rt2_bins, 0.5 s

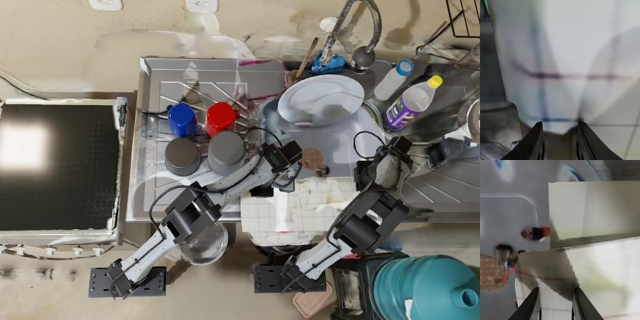R 273 -460 18, 0 1 -100, -100 0 0, 23. L 267 -141 20, -3 5 -100, -100 1 3, 24. Camera 0 -4 1148, 30 -7 -95, -2 -100 7

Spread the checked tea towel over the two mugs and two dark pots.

0 128 128 128 128 128 128 222 129 128 128 128 128 128 222
